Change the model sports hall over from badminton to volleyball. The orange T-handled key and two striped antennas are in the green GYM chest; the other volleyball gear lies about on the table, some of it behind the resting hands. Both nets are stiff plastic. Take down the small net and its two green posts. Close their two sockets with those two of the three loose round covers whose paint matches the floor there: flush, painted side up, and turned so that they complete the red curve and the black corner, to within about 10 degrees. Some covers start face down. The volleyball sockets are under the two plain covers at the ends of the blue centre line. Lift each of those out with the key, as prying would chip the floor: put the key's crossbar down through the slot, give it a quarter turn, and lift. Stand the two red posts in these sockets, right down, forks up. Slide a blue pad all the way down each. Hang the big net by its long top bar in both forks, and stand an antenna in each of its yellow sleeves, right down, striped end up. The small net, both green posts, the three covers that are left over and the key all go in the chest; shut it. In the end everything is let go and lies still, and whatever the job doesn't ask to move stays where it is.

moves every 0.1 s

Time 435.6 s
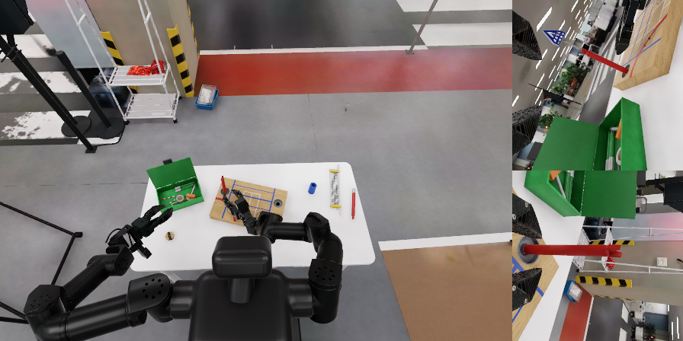C557 R460809419452527584586496550038e559750335 L396776385554525580419541542057e353709264

R529498491501499494500
R527499493501498493500
R531501495501497490500
R537500499502498489500
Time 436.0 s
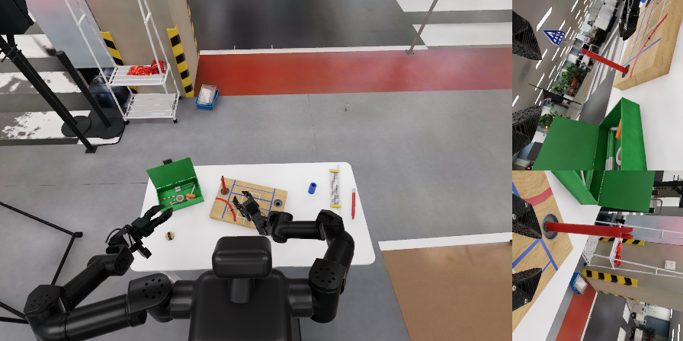C557 R474810417454532583584485552038e571744334 L396776385554525580419541542057e353709264

R523499499502499493500e519492495
R523500497501498493505e518493494
R529501496500498492505
R537499499502498490500
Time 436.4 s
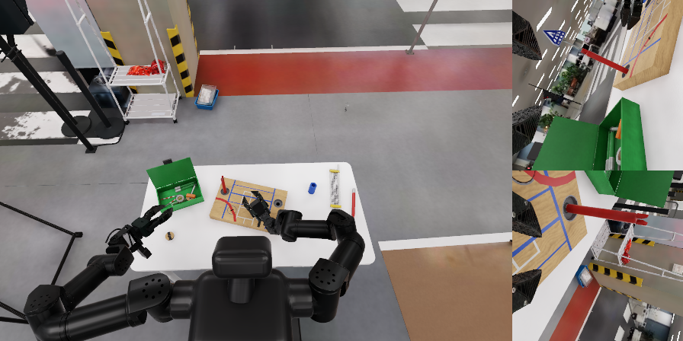C557 R486810416457536583580473554042e579739332 L396776385554525580419541542057e353709264

R522499498501498493500
R523501498500498493500
R529500496501496491500
R538501497502497489500
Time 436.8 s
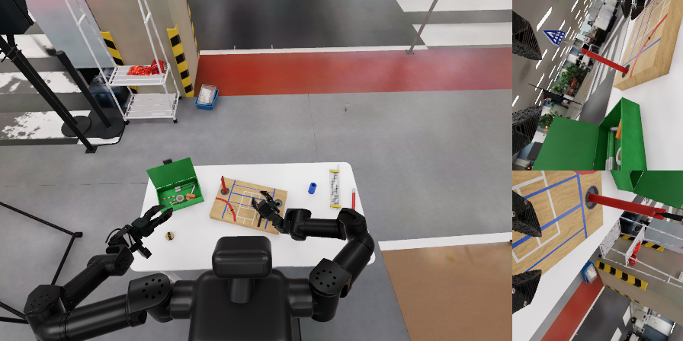C557 R498810415459540582574463556043e587733330 L396776385554525580419541542057e353709264

R524500498501498492500
R522500498500497492500
R529500497501496490500
R537501498501497489500
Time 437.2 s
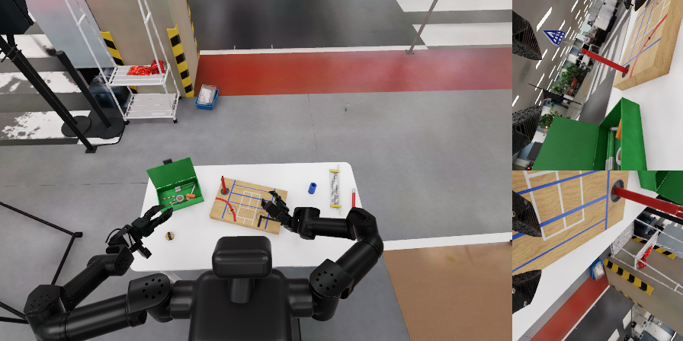C557 R509811414461545580566452559043e593727327 L396776385554525580419541542057e353709264

R523501497500498493500
R523499498501497493505
R529501496501495490505
R538502498500497488500
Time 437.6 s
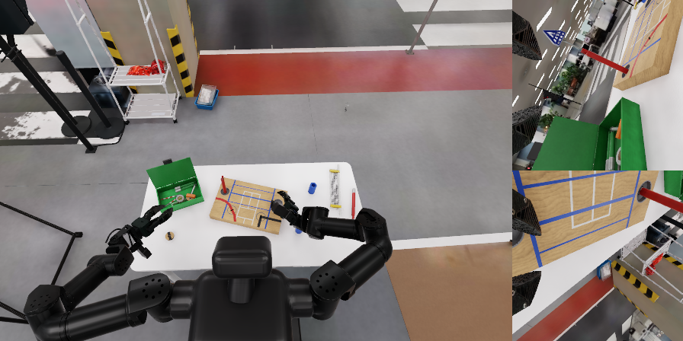C557 R521811413464550579556444561046e598722324 L396776385554525580419541542057e353709264

R522500498500498493500
R522499499501497493500
R529501496500495490500
R537501498500496488500
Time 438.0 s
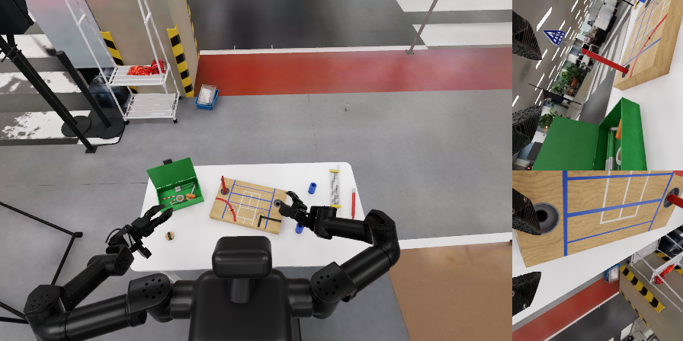C557 R533811412466554577544437564047e602717319 L396776385554525580419541542057e353709264

R535500498500495488500
R536501497500494488500
R534501498500495489500
R534502498500495488505
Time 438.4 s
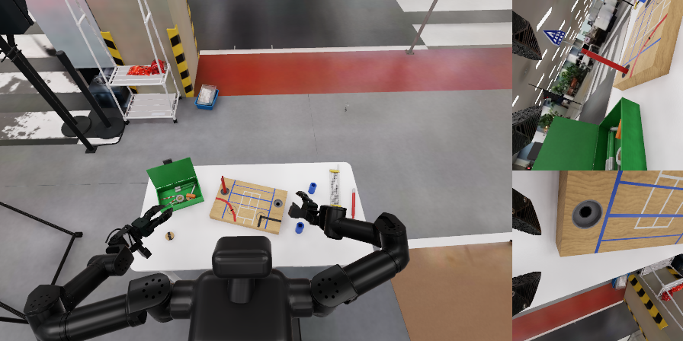C557 R547812410470560574527430567047e606713314 L396776385554525580419541542057e353709264

R536501498500494487505
R534501498499495489500
R534501499499495489500
R536501498500494488500
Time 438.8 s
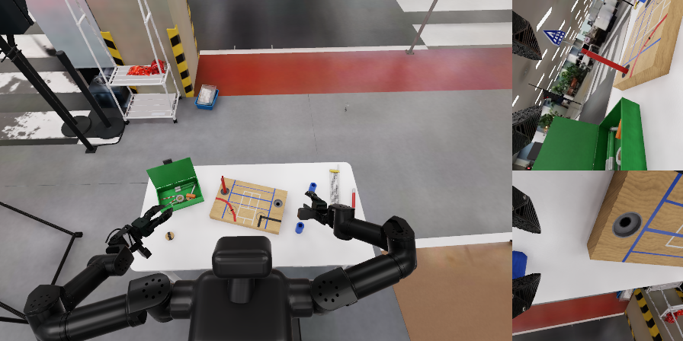C557 R560812409474565571507428569051e609710309 L396776385554525580419541542057e353709264

R531501498500495490500
R531502498499495489500
R534502499499493487500
R530501499499495490500
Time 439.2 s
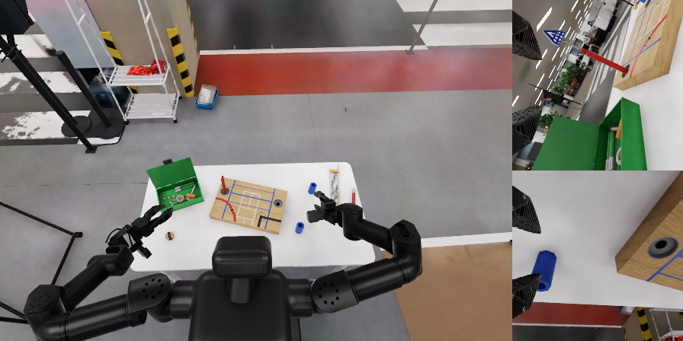C557 R573813408479570568489429570051e611709305 L396776385554525580419541542057e353709264

R530502498498494490505
R534502498498491488505
R529501500499495491500
R529502499499494490500
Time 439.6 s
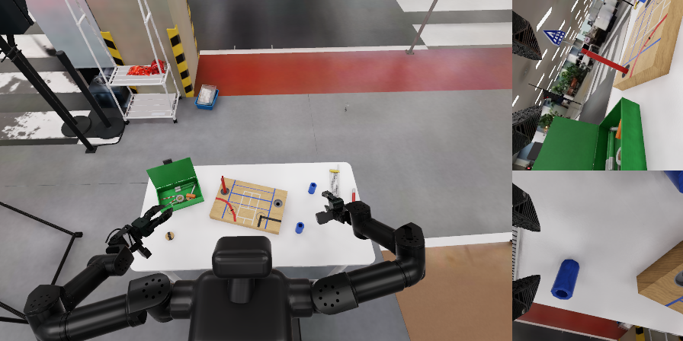C557 R584813408482574564471434569055e612708303 L396776385554525580419541542057e353709264

R532503497498490487500
R528502499498495491500
R526501500498494491500
R531503498497490487500
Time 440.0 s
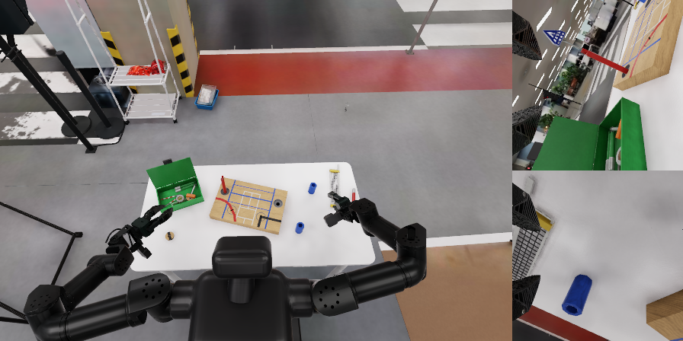C557 R595814407487579560452442566055e612707303 L396776385554525580419541542057e353709264

R538503499496489485500
R535503499496488485500
R534502500496488486500e497500507
R533503498495489486500e496500509
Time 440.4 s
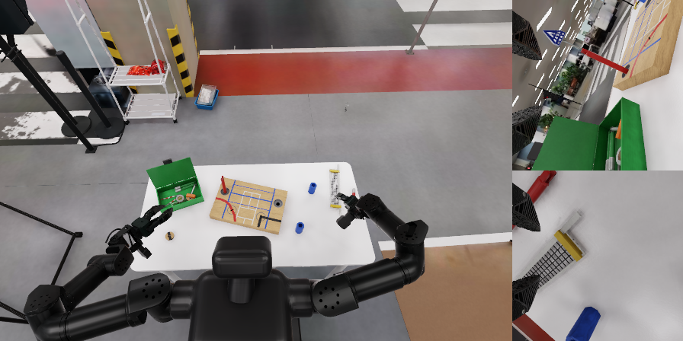C557 R608816405494585553430459558055e611706306 L396776385554525580419541542057e353709264

R531503500496489487500
R528504500495487487500
R528504499495487487500
R524503500495489488500
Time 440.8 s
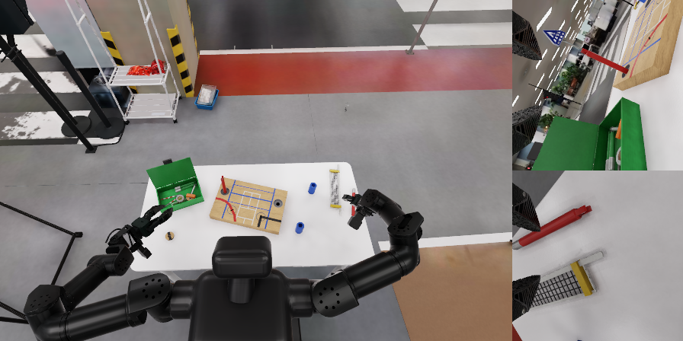C557 R619817405500589546414477545055e608705312 L396776385554525580419541542057e353709264

R516503499496493492500
R512503501497493494500
R513504499496492493500
R512504499496493493500
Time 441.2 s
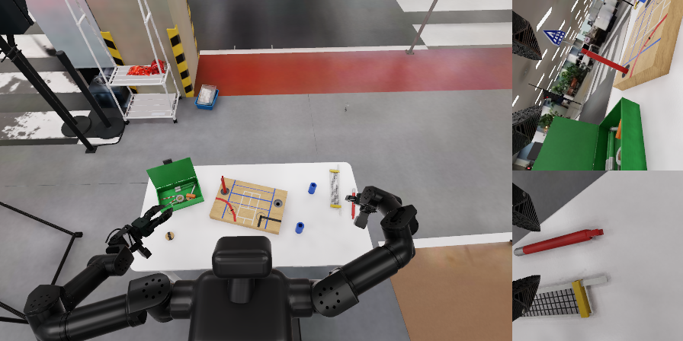C557 R624818406504591542407488536055e605704317 L396776385554525580419541542057e353709264

R509504498497495495500
R508505498497495495500
R508506498496493494500
R507506499496493494500
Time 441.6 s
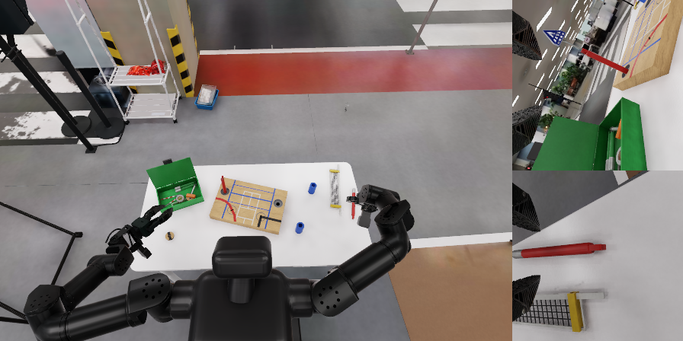C557 R627820406507592539404496527055e603704321 L396776385554525580419541542057e353709264

R508506499496494494500
R506504498497496497500
R503502498
R503502498
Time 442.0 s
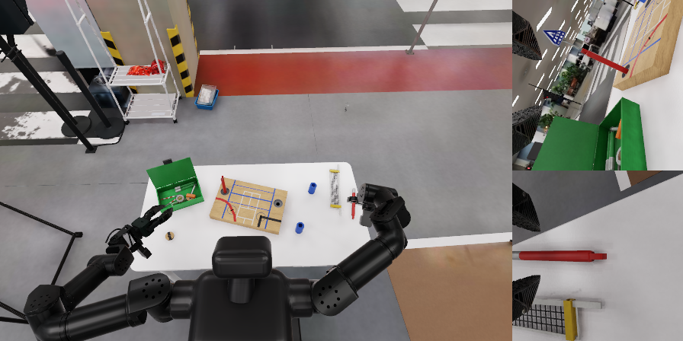C557 R628820406509593537403500523055e601705323 L396776385554525580419541542057e353709264

R501502498
R501501498
R501501498
R501501498
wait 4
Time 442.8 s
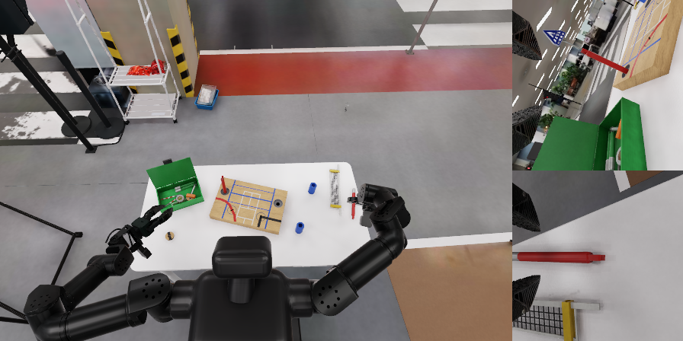C557 R628821406509593536403500523055e601705324 L396776385554525580419541542057e353709264

R499508504500500500490
R498515507500500500490
R497517509501500500480
R499516509501500500485
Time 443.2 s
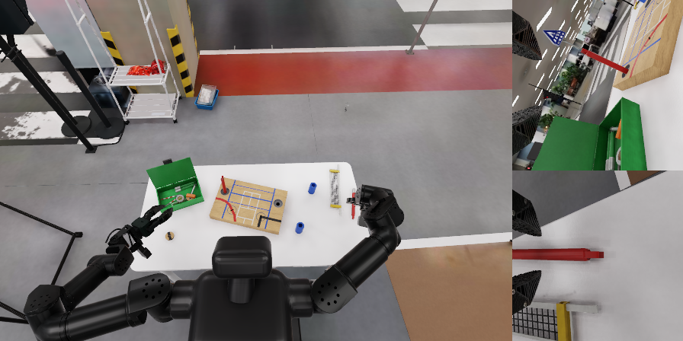C557 R628826408509593536403501523041e598709327 L396776385554525580419541542057e353709264

R499514507500500501490
R500511506
R501507504
R501505504
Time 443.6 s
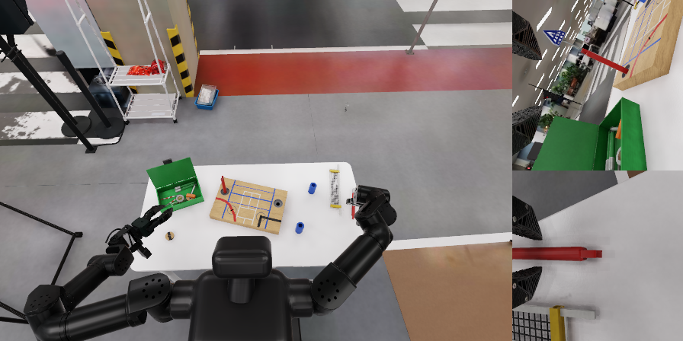C557 R628831409508593536403500523035e594714330 L396776385554525580419541542057e353709264

R500502504501500500465
R499500502501500500465
R498499502501501500475
R498500501500500500485
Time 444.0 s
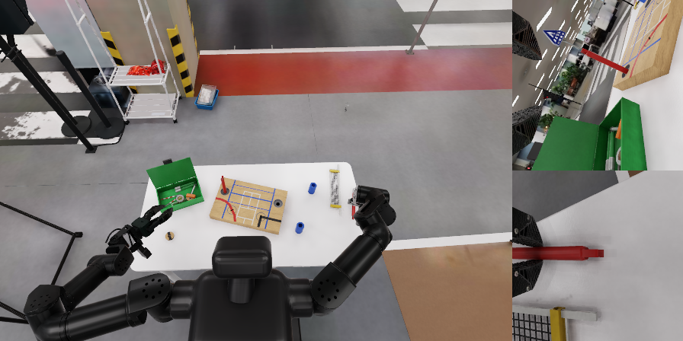C557 R628831410509593536403501523016e594715330 L396776385554525580419541542057e353709264

R498500501500500501485
R499499501500500501485
R500499501
hold
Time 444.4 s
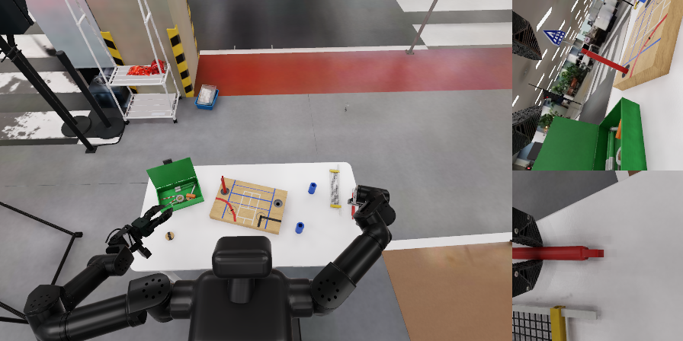C557 R628831410509593536403500523016e595714330 L396776385554525580419541542057e353709264

R497485501501501500490
R495471501501502501490
R482472503504508504490
R471481503506513506490
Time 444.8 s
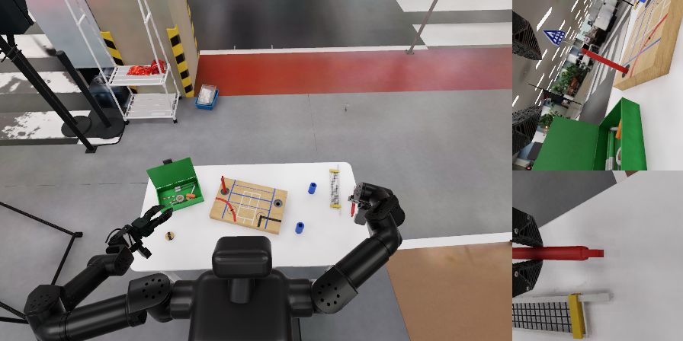C557 R624823409511592538405497532016e600707325 L396776385554525580419541542057e353709264

R462487500507514509490
R462487502507515509490
R462488500507515509490
R462487501507514509490
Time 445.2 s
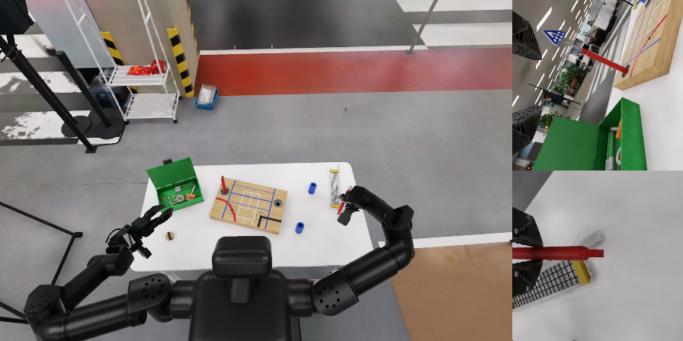C557 R611818409510589545417483553016e606705315 L396776385554525580419541542057e353709264

R463488500507514510490
R464488501507515510490
R466490499506515510490
R466491498506514510490
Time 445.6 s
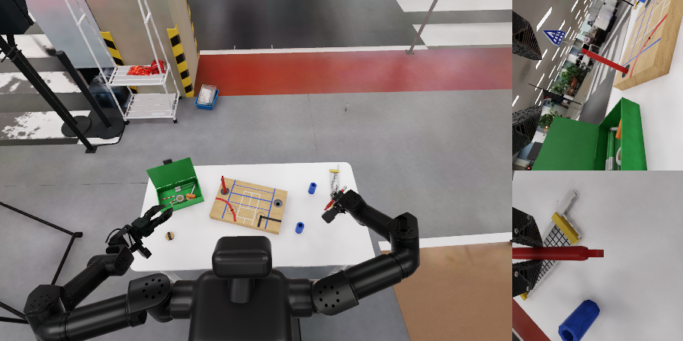C557 R598814410509585552434466568016e609706310 L396776385554525580419541542057e353709264

R467491498507514510490
R467492498506513510490
R467492498506513510490
R468490499507513511490
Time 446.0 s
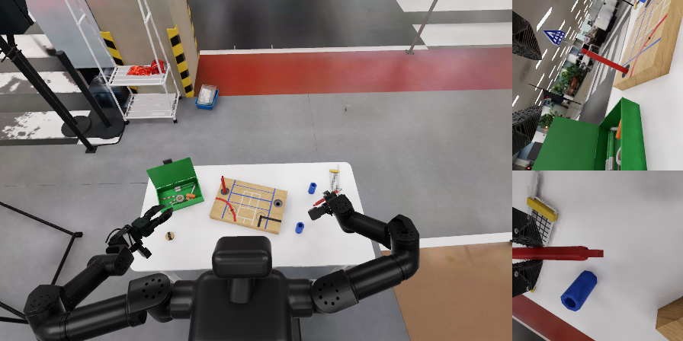C557 R586810410510581558456451576016e610708309 L396776385554525580419541542057e353709264

R467491498507513511490
R469492499506513511490
R468492499506512512490
R470491500507513511490
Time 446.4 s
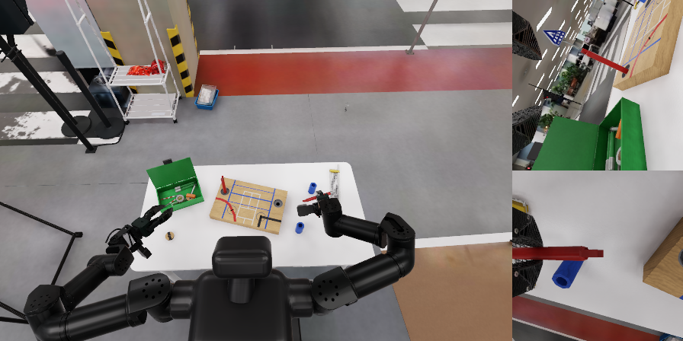C557 R575807409510577564482438577016e608711312 L396776385554525580419541542057e353709264

R470491500507512511490
R469491500506511512490
R473492500506512513490
R473491501507512513490
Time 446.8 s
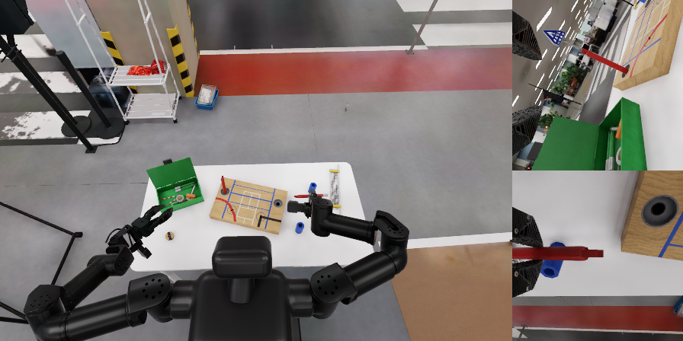C557 R564804409509572569508431572016e605716315 L396776385554525580419541542057e353709264

R474492501507512513490
R474491501507511513490
R476492501507511513490
R477493501507512514490
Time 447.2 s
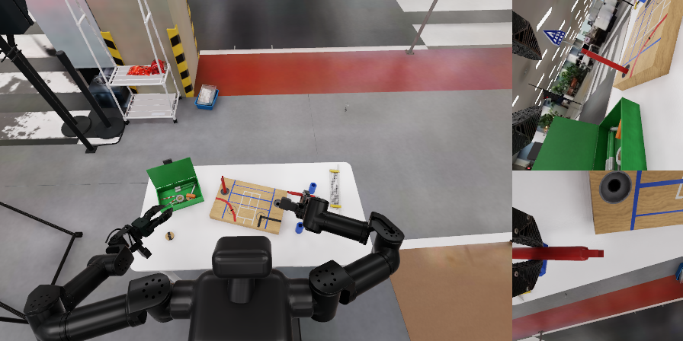C557 R554801409509566574533428561016e603724317 L396776385554525580419541542057e353709264

R479494501506512514490
R480494501506511514490
R480494501507511514490
R482495501507511514490
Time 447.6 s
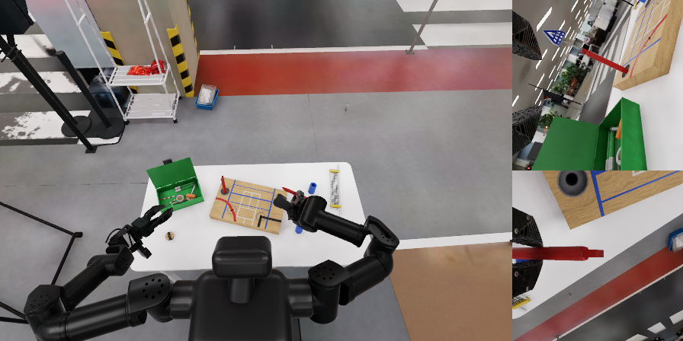C557 R545798409508560579556432546016e600732316 L396776385554525580419541542057e353709264

R482497500506511515490
R483497500506511515490
R484497500506510515490
R484498500506510515490
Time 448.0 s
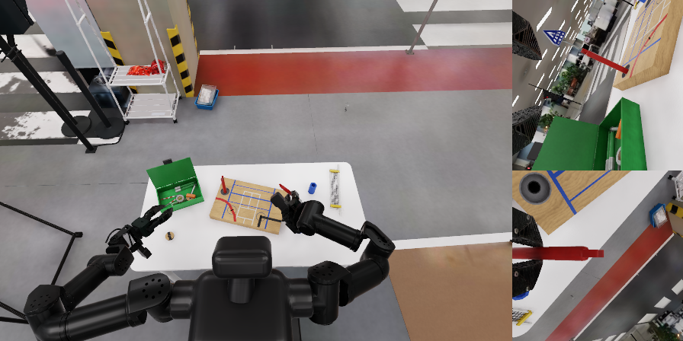C557 R538796409508554584576443530016e598738313 L396776385554525580419541542057e353709264

R485499499505510515490
R485500498505509516490
R487499499506509516490
R487500499506509515490
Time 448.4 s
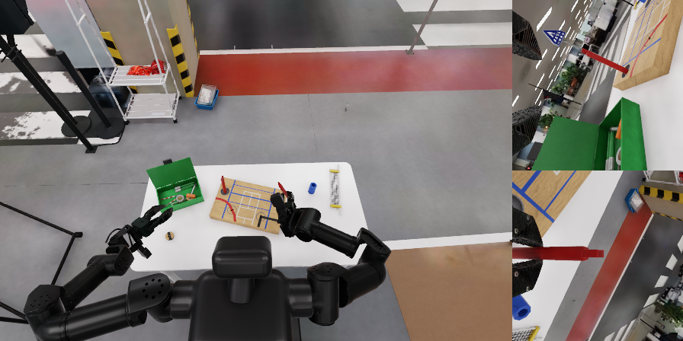C557 R531795409508548587591460514016e596744310 L396776385554525580419541542057e353709264

R488502499505509515490
R490502499505508515490
R494502499503505509490
R496504499503505508490
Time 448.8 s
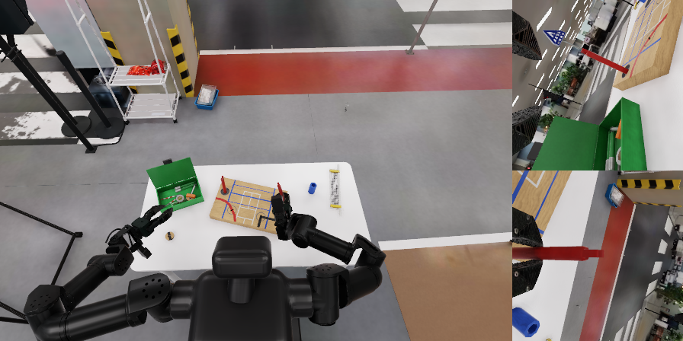C557 R527795409507543590597477503016e594749307 L396776385554525580419541542057e353709264

R496502501505506511490
R496505499503505511490
R496505499503505511490
R496504500505506512490
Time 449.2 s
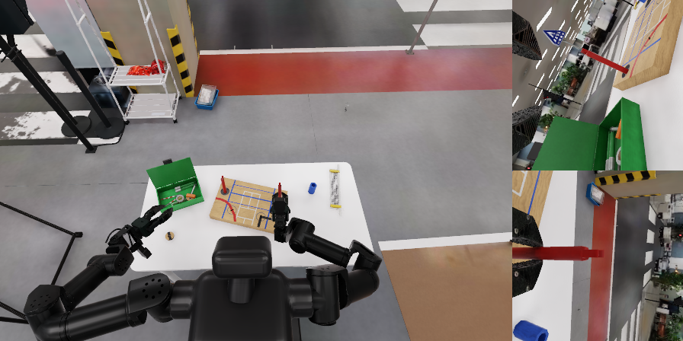C557 R525795409508538592600493494016e592754304 L396776385554525580419541542057e353709264

R496506499503505510490
R499506499501502505490
hold
R502500501
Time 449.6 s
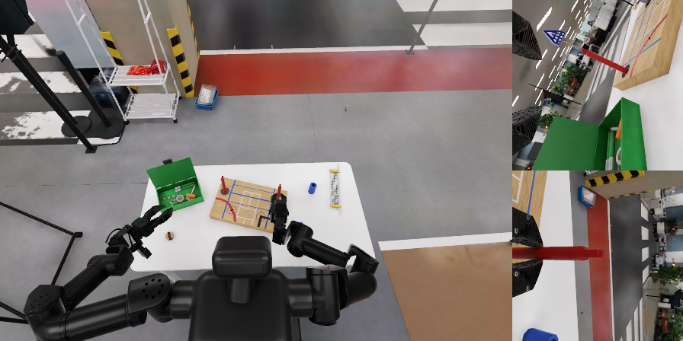C557 R524797409507537593600500492016e590756302 L396776385554525580419541542057e353709264

R502499501
R502499501
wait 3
R501503499
R502507498
R501510498
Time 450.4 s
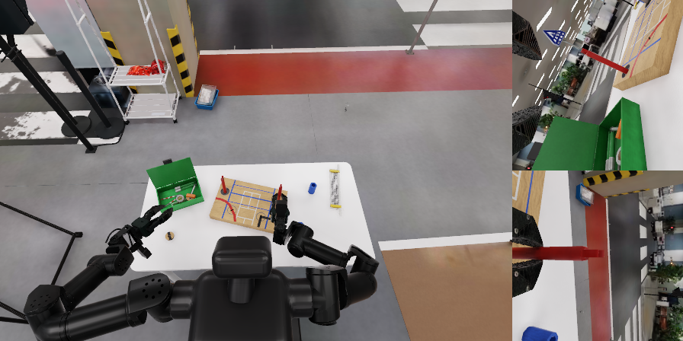C557 R525798409508536593600500491016e590756301 L396776385554525580419541542057e353709264

R499511498
R498510498
R498510498
R498506498
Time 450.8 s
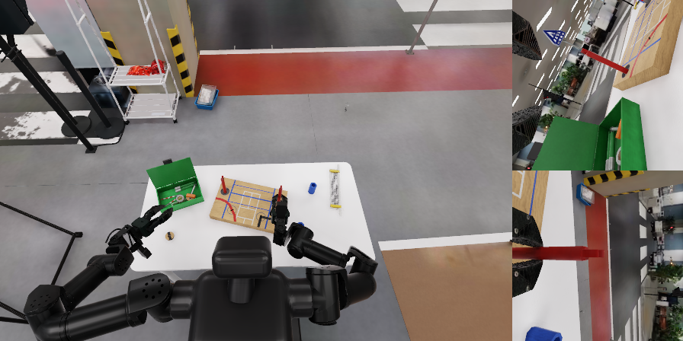C557 R525800409508536593600501491016e589757301 L396776385554525580419541542057e353709264

R498508498
R498511498
R498510497
R498510495
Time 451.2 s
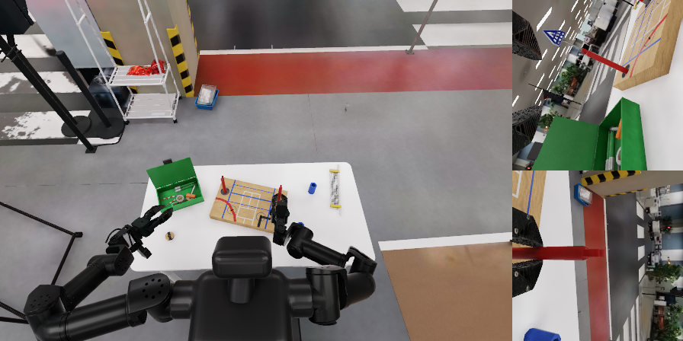C557 R525800410508535593600501491016e589758301 L396776385554525580419541542057e353709264

R498510495
R498510495
R499510495
R499510495
R498510495
R498510495
R498510495
R498510495
R498510495
R499510495
R499510495
R498510495
R498506494
R498503494
R498500495
R498497497
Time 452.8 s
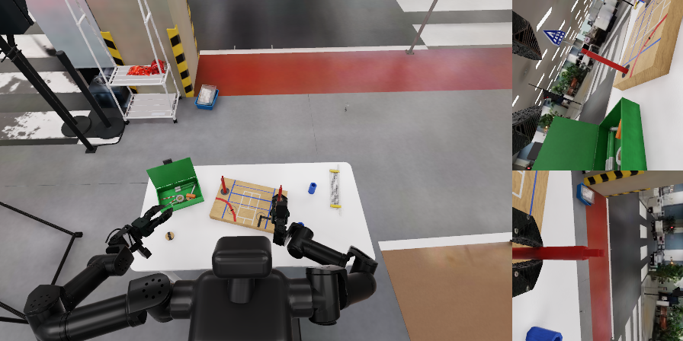C557 R525800409508536593600500491016e589757301 L396776385554525580419541542057e353709264

R497497498
R497498499
R498500499
R498500499
R498500499
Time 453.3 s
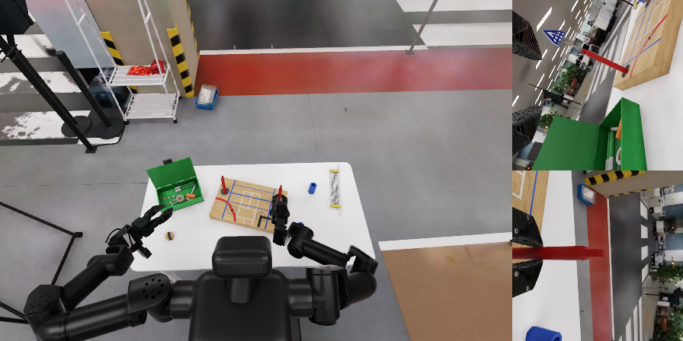C557 R525800409508537593600500491016e590757301 L396776385554525580419541542057e353709264

R498500499
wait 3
R500501500
R500502500
R500505500
R500507500
